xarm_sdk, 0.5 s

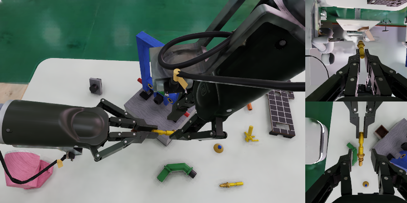R 369 -33 320, -6 41 -91, 100 8 -3, 34. L 365 13 299, 6 -94 -35, 100 8 -4, 9. Camera 238 -3 651, 49 4 -87, 2 -100 -3
right.set_servo_cartesian([368.9, -32.9, 320.2, -178.4, -24.4, 94.0])
right.set_gripper_position(302)
left.set_servo_cartesian([364.6, 13.3, 299.2, -173.0, 69.4, 101.1])
left.set_gripper_position(83)

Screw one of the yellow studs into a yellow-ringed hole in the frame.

right.set_servo_cartesian([385.5, -78.4, 328.6, -174.8, -23.5, 78.2])
right.set_gripper_position(315)
left.set_servo_cartesian([371.9, 18.8, 290.6, -165.1, 70.2, 112.6])
left.set_gripper_position(0)
